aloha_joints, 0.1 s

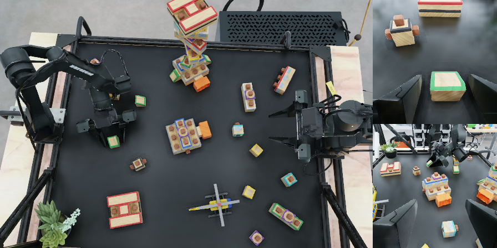R joints 0 14 22 -28 1 0, 2 -236 198, 1 94 -33, 100 -1 0, 57. L joints 35 108 38 -46 54 121, -20 243 15, -82 -24 -52, -29 96 1, 56. Camera -223 -13 959, 28 2 -96, 5 -100 0
[0.615, 1.881, 0.664, -0.812, 0.936, 2.117, 0.71, 0.007, 0.237, 0.379, -0.488, 0.012, 0.004, 0.72]

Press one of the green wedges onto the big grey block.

[0.619, 1.882, 0.666, -0.819, 0.933, 2.122, 0.72, 0.007, 0.237, 0.379, -0.488, 0.012, 0.004, 0.73]
